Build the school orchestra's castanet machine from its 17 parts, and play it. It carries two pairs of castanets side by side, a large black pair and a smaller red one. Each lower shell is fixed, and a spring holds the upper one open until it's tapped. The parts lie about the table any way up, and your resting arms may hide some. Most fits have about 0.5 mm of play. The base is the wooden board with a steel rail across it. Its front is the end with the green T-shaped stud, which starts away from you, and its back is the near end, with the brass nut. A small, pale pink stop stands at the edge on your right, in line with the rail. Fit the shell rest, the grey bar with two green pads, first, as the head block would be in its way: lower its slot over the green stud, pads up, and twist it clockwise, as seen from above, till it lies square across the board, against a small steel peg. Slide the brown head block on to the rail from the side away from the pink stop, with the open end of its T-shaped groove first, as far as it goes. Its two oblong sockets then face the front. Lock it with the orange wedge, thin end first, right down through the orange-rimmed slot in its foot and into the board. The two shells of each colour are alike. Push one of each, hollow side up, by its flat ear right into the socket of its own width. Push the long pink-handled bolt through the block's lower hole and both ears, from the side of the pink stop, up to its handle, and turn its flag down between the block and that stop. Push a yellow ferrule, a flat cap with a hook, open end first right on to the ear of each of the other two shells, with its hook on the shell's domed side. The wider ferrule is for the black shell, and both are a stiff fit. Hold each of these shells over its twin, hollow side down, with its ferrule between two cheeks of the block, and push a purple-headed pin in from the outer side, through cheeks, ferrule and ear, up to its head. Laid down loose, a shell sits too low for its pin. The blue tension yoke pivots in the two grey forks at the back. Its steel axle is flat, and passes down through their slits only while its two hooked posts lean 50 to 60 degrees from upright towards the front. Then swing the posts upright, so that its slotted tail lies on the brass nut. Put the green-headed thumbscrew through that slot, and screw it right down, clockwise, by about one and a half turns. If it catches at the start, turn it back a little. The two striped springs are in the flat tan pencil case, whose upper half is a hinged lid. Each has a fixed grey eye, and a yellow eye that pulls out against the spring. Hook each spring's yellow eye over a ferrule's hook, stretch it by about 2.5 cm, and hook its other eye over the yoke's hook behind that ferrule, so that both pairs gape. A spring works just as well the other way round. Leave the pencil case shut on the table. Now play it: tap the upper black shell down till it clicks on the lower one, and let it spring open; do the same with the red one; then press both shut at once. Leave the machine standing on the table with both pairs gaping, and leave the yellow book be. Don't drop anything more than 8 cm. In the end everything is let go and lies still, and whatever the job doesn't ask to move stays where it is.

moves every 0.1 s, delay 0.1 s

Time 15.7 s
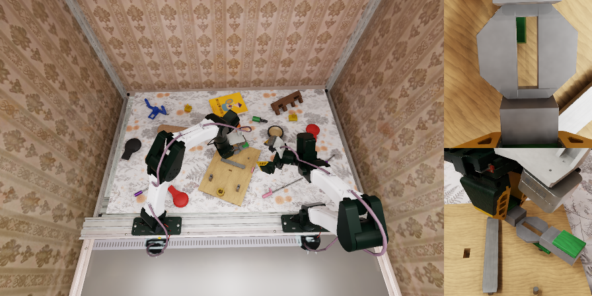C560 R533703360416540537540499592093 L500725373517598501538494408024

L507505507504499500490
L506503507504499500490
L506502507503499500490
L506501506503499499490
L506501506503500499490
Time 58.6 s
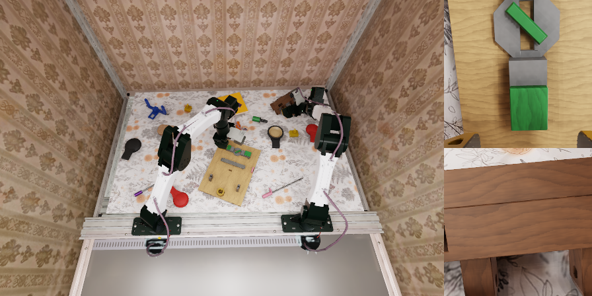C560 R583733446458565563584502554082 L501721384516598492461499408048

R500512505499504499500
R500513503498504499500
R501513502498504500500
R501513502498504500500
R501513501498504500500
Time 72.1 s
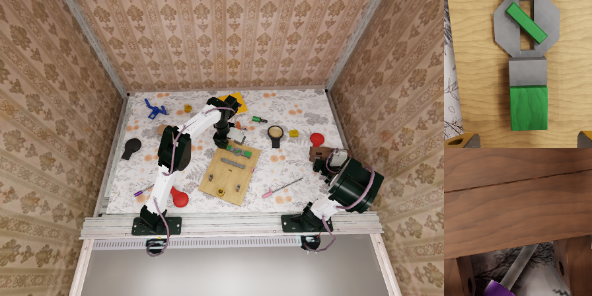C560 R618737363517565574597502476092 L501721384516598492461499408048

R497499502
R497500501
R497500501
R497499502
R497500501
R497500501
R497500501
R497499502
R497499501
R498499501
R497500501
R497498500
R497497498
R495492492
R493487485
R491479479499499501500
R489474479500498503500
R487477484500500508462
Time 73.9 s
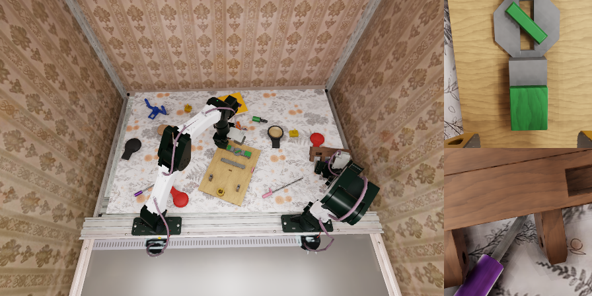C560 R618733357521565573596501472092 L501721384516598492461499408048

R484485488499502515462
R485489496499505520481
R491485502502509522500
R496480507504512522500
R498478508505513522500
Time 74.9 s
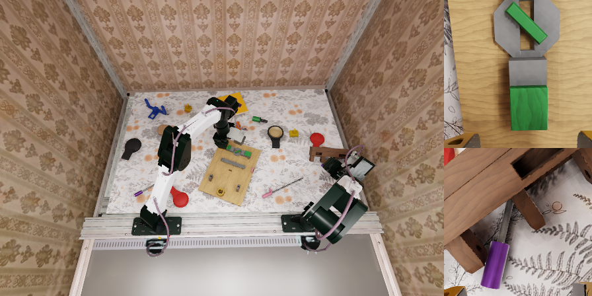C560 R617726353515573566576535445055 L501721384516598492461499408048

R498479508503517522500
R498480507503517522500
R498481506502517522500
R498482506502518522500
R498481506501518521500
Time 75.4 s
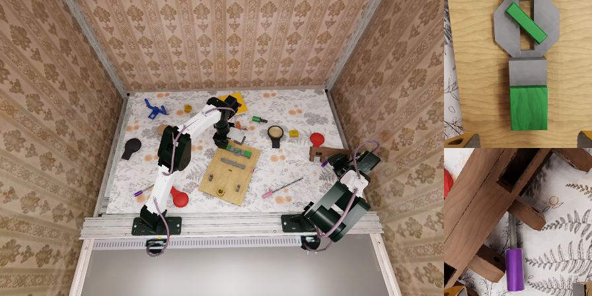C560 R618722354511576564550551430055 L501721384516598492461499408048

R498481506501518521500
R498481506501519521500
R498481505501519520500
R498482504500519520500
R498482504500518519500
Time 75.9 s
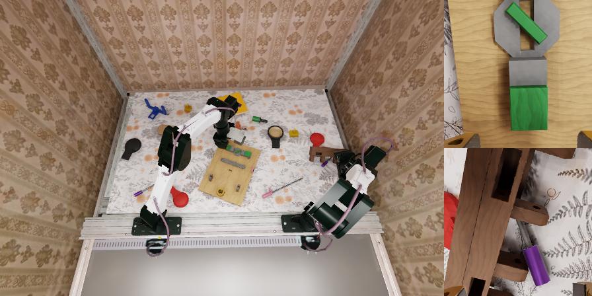C560 R618718355508579561519558421055 L501721384516598492461499408048

R498483504500517518500
R497485503500514514500
R497486503500511511500
R497488503500506507500
R497488504500503504500
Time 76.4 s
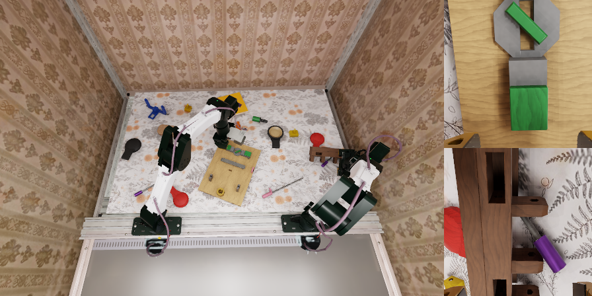C560 R619716355506581558494558419055 L501721384516598492461499408048

R498488504
R498488504
R499488504
R498488505
R498488505
R498488505
R498488505
R498488505
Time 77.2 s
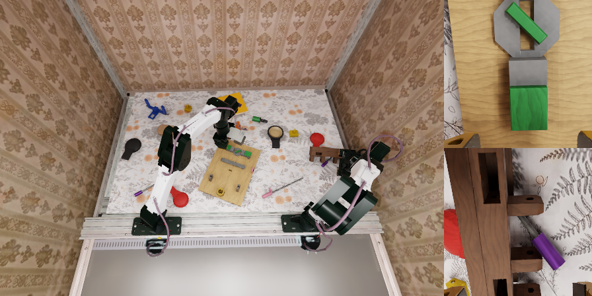C560 R618716355505582557490557418055 L501721384516598492461499408048

R499490504
R498492503
R498492503
R498492503
R498492503
R499492503
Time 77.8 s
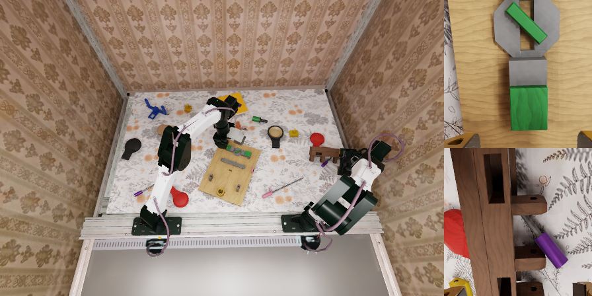C560 R619715355505582557490557419055 L501721384516598492461499408048

R498493503
R498493503
R498494503
R498494503
R498494503
R498494503
R498494503
R498494503
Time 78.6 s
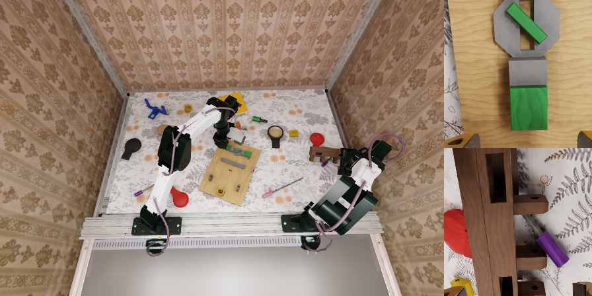C560 R619714355505582557490557419055 L501721384516598492461499408048

R499496502
R499497501
R499497501
R499498501
R499497501
R499497501
R499497501
R499497501
R499497501
R500497501
R500498501
R499500504
R499502507
R498508515
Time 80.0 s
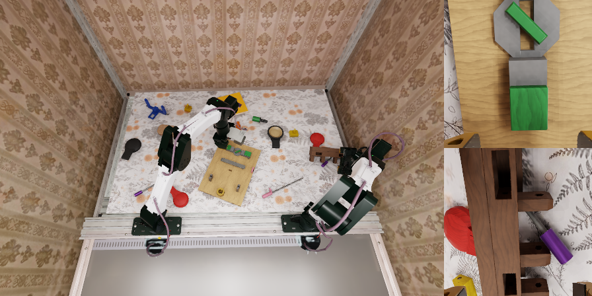C560 R618714356505582557490557419055 L501721384516598492461499408048

R499514522
R502521529
R504525530501502497500
R507520522502503497500
R509519518502504496500
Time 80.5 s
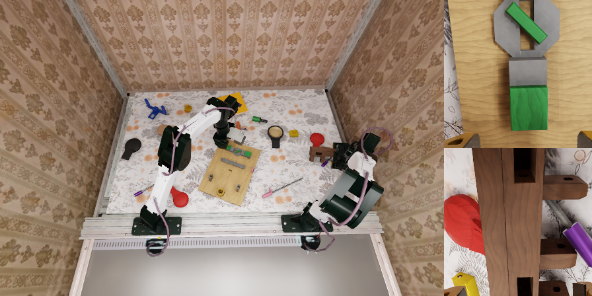C560 R614718365501582557492557418055 L501721384516598492461499408048

R509521514502504497500
R506523512500503498500
R505524509
R505521508
R505519506
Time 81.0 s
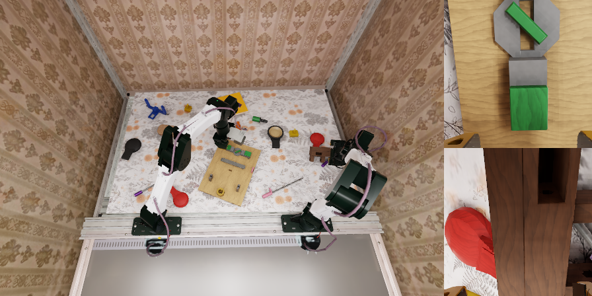C560 R616723371503581558491558419055 L501721384516598492461499408048

R504518504
R504518503
R503517501
R502518501
R502520500
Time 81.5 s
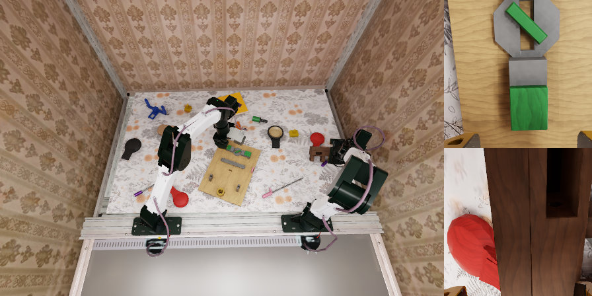C560 R617725373504580559491559420054 L501721384516598492461499408048

R502521499
R501522498
R500522497497501500500
R500522495497501500500
R499522494496501500500
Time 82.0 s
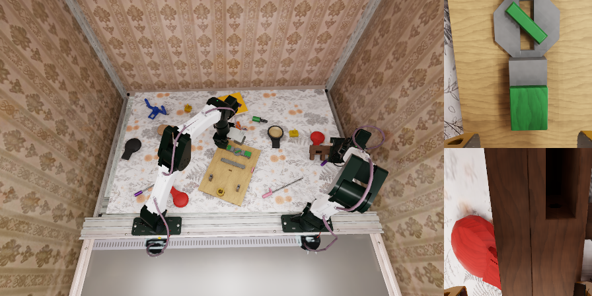C560 R617724375505579561492561421054 L501721384516598492461499408048

R499523493496501500500
R499523493496501500500
R499523493496501500500
R498523492495501500500
R498523492495501501500
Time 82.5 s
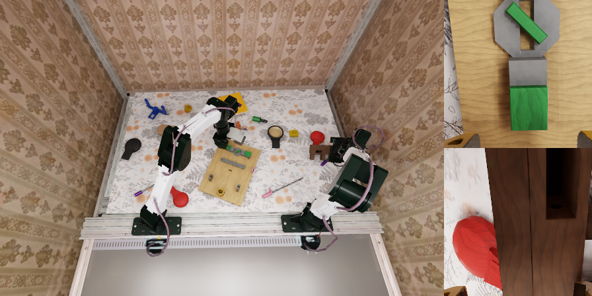C560 R617724376505579562492562422054 L501721384516598492461499408048

R498523492495501501500
R498523492495501501500
R498523492495501501500
R498523492495501501500
R498523491495501501500
R497523490494500501500
R496522489494500501500
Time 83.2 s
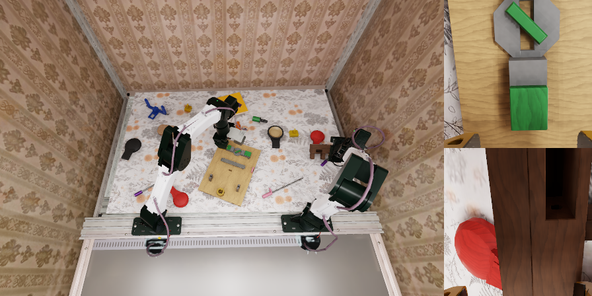C560 R618724377506577563492563423054 L501721384516598492461499408048

R496522488493501502500
R500500500500500500500
hold
hold
hold
hold
R500500500
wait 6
R500500499499500500512
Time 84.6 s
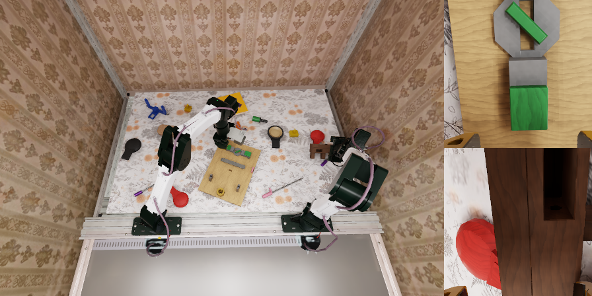C560 R618724377507577564492564424054 L501721384516598492461499408048

R500500499499500500512
R500502496497499501507
R500502494496499501500
R501500493496498501500
R503497494496497500500
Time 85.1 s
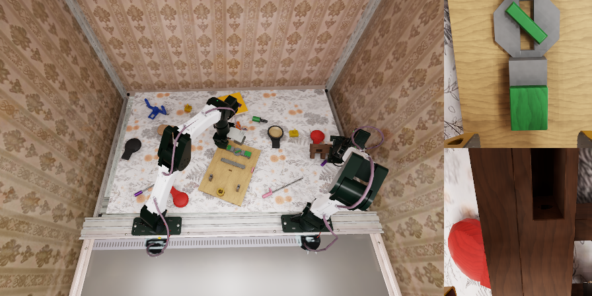C560 R618726376505578562491562422065 L501721384516598492461499408048

R504495495497496500500
R505493497497496500500
R506491498498497499500
R505491499
R505491499
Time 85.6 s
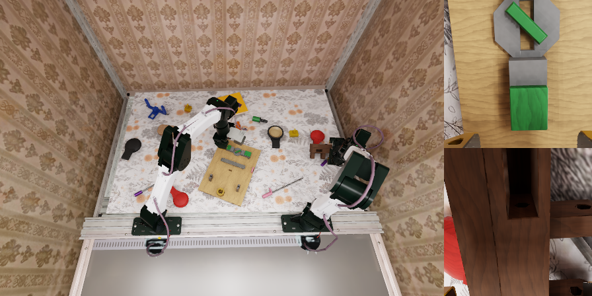C560 R617727374503582557493557418065 L501721384516598492461499408048

R505491500
R506491501
R506490502
R506490502
R506490502
R506490502
R506490502
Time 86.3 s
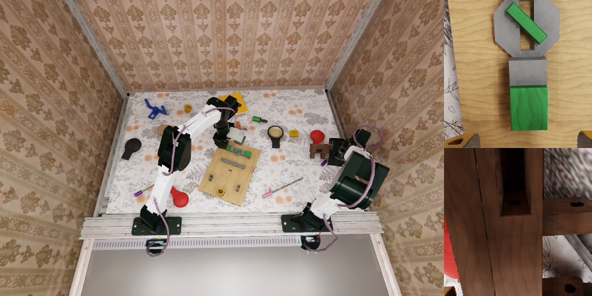C560 R617727374502583556493556418065 L501721384516598492461499408048

R505491502
R503493502
R500495501
R499496501
R499497501
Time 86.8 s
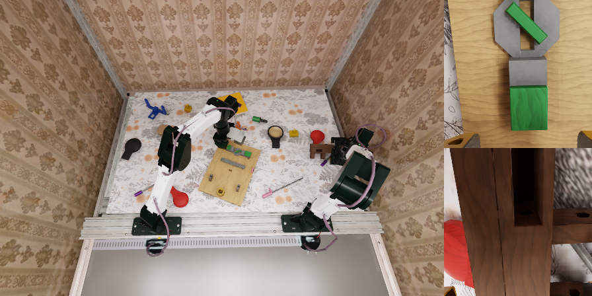C560 R619726374503582556494557418065 L501721384516598492461499408048

R499496501
R499496502
R499496502
R499496502
R499496502
R499496502
R499496502
R500497502
R500497501
R500497501
R500497501
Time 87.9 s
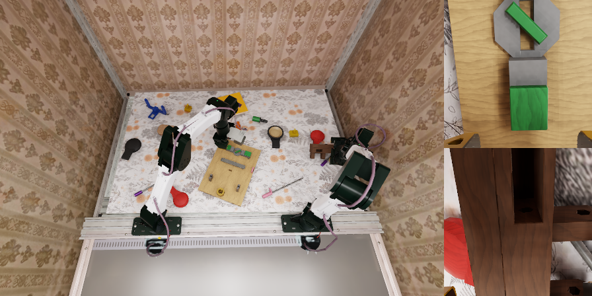C560 R618726374503582557494557418065 L501721384516598492461499408048

R501497501
R501497501
R501497501
R500497501
R500498500
R500498500
R500498500
R500498500
R500498500
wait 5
R500502500
R500502501
R500504503
R500506504
R500509506
R500511508
R501513509
R501516510
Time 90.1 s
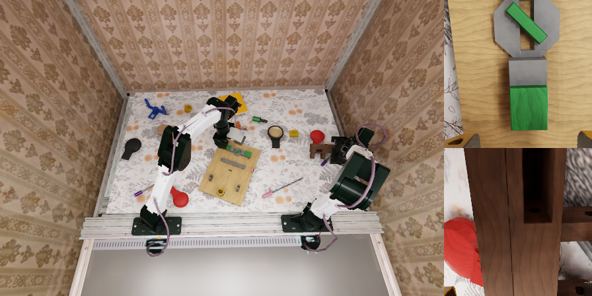C560 R619725375503582558495558419065 L501721384516598492461499408048

R501514509
R500513509500500500500
R501512509
R501512509
R500513508
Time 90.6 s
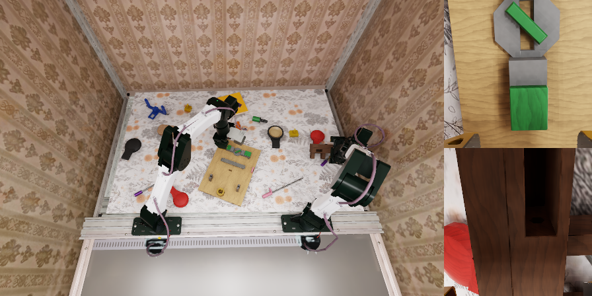C560 R619727376503581558495558419065 L501721384516598492461499408048

R500511507
R500509506
R500509505
R500509504
R500509504
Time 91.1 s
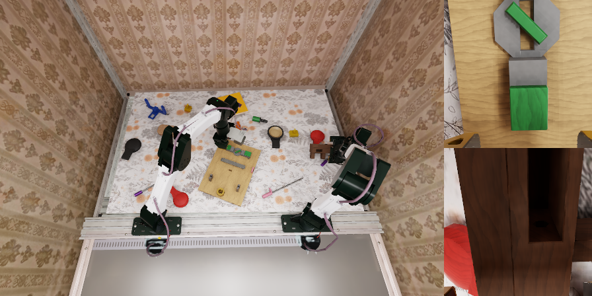C560 R619728377503581558495558419065 L501721384516598492461499408048

R500509504
R500509504
R500509504
R500508503
R501504502
R502502501
R501502500
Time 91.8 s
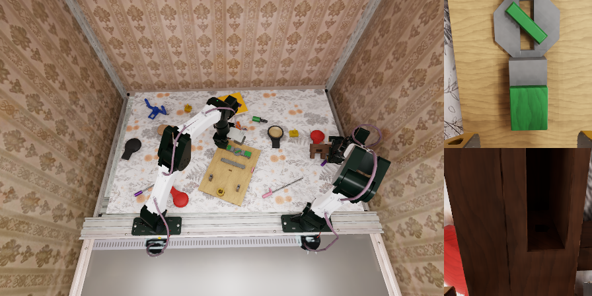C560 R619730378502581558495558419065 L501721384516598492461499408048

R501502500
R501502499
R501502499
R501502499
R500502499
R501502499
R501502499
R501502499
R501502499499500500460
R500502499499500500460
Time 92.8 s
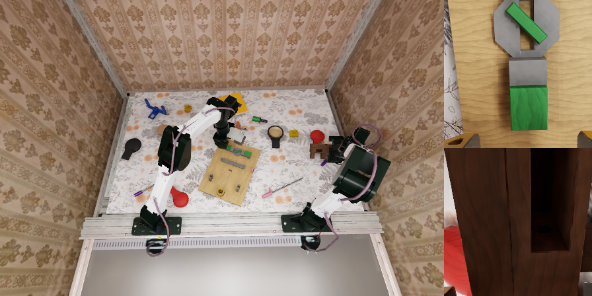C560 R619730378502581558495558419056 L501721384516598492461499408048

R501502499500500500460
R501501500500500500461
R500501500500500499461
R501501499500500499461
hold
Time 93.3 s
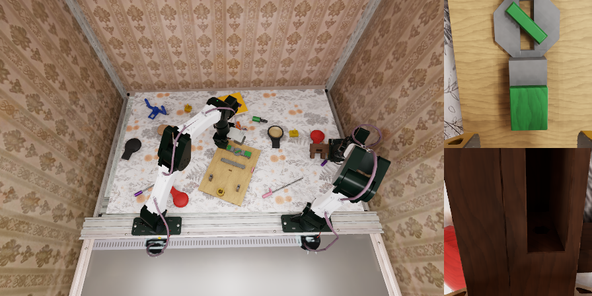C560 R619730378502581558494558419040 L501721384516598492461499408048

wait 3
R500498499 L498494499499499499532
R500495500 L496489497499497497532
R500487499 L492475492498494492516
R500480499 L489462486497492488500
R500478499 L491457490499491486500
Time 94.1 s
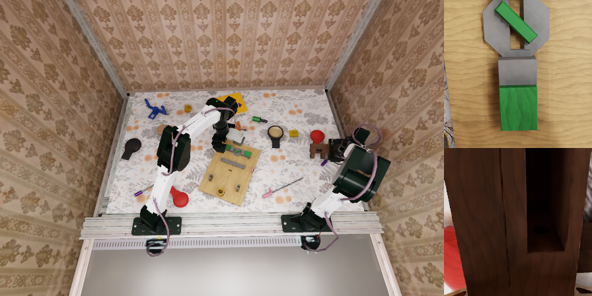C560 R619730378502581558494558419040 L500721382517598489463497407080

R500472499 L494450492501491483500
R500466501 L496451489500491482500
R500462502 L494453486498490482500
R498463502503496497490 L493451487498490481500
R494467501503494497490 L493449487498490480500
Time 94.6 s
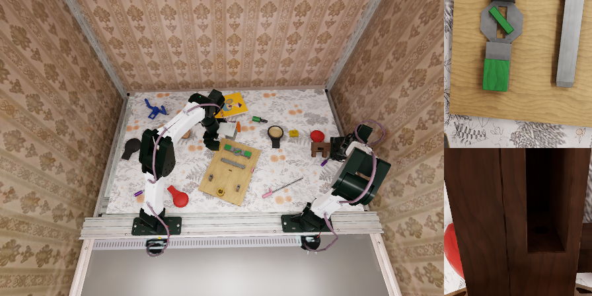C560 R619725378502582557494557418040 L494704378533594492473501404080

R490471499503492496490 L493449486498490480500
R491476500503493497490 L498461488498493484500
R488477501505490495490 L498462487498494484500
R485479502506487494490 L496461485497494484500
R481479501507484494490 L491455483497493483500
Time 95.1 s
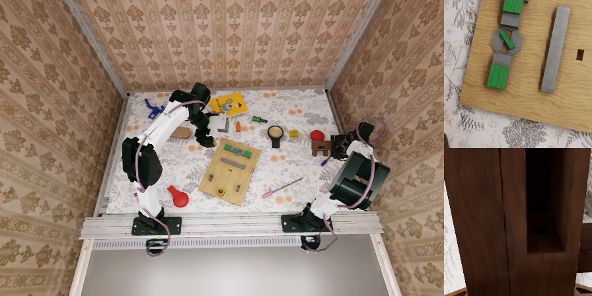C560 R617720378502582558501558418040 L490689374550587495483504401080

R482483500506486495490 L493460486498494485500
R480486499507484495490 L494459483497495484500
R478487499507482494490 L494460480496495484500
R477486500508481493490 L492460480495495484500
R474482503511478491490 L494463482496495485500
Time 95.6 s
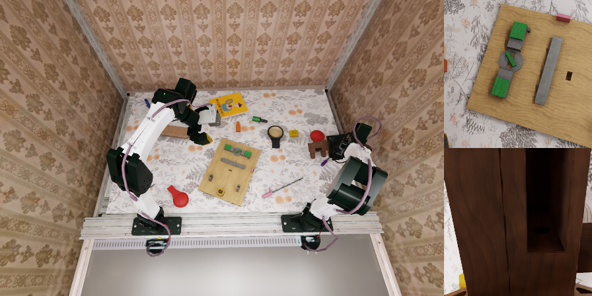C560 R612719376498580560516560421040 L485675371563578500492506401080

R472481504513476489490 L498469483496496486500
R470480504515474488490 L506487488495497490500
R469479505516473487490 L511502492495498493500
R470479505517473487490 L515512497495499496500
R470478506517473486490 L517513502498499496500
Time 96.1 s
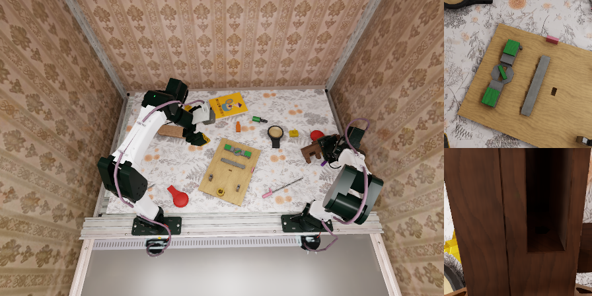C560 R603718375490576565541562433040 L483671367569572500498501400080

R470478506518473486490 L520511504500500496500
R470478506518473486490 L520514506500500497500
R470478505519473486490 L516512507
R469478505519473486490 L514511508500499498500
R469478505520473486490 L510509507
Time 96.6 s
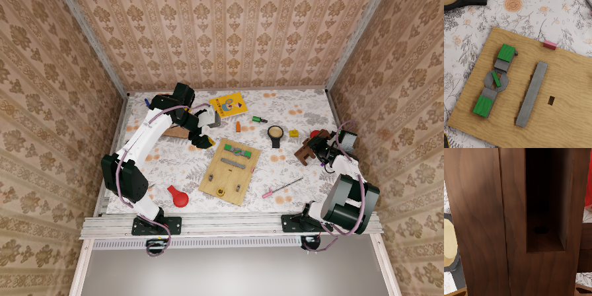C560 R593717374480569569565562457040 L488675367570571498498499400080

R468477505520473486490 L508507506
R469477504521473486490 L506506505
R469477504521473486490 L506505504
R469477504522474487490 L505505504
R468477503522474487490 L505505504
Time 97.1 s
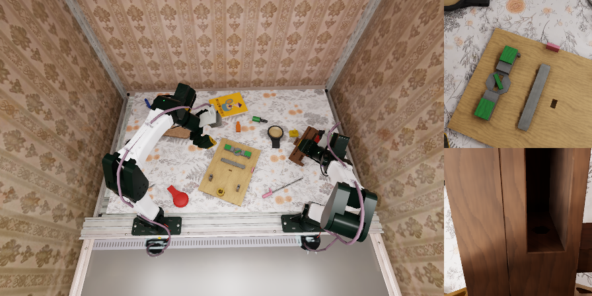C560 R583715374469563572582555486040 L489676368570571499499499400080

R467476503523474487490 L505505504
R468475503524474487490 L505505504
R468475503524475487490 L505505503
R468476502525475487490 L505505503
R467476501525475487490 L505505503
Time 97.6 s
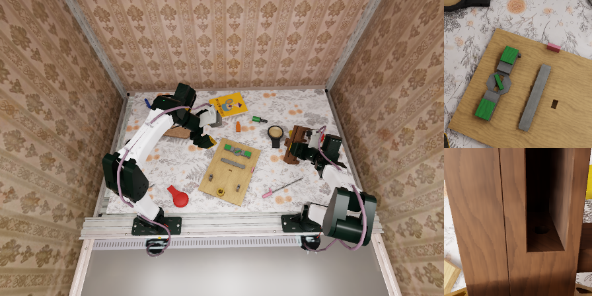C560 R573714374458556572588543518040 L489676368570571499499499400080

R468475501526475488490 L504504503
R468474501526476488490 L504504502
R468474501527476488490 L504504502
R468475500527476489490 L504504502
R468476499527476489490 L504504502
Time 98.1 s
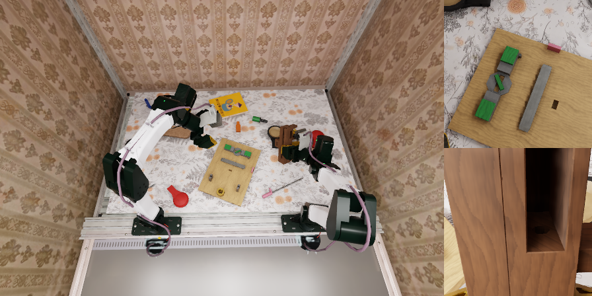C560 R562712373447548569584525548040 L489676368570571499499499400080

R468476499528476490490 L504504502
R468478499527477490490 L504504502
R468480498527477490490 L503503501
R468481498527478490490 L502502501
R468480497528478491490
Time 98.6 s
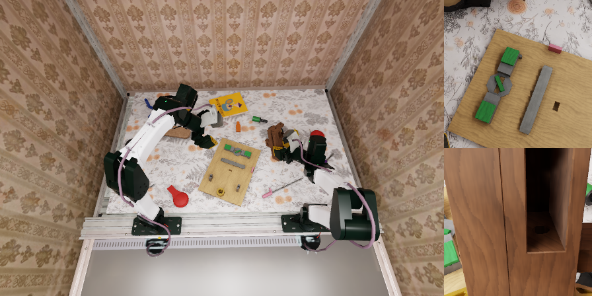C560 R552709373435540565571501570040 L490677369571571499499499400080

R469480497528478492490
R471480497527479493490
R474480496526482494490
R477481496523484495490
R483482496519488497490
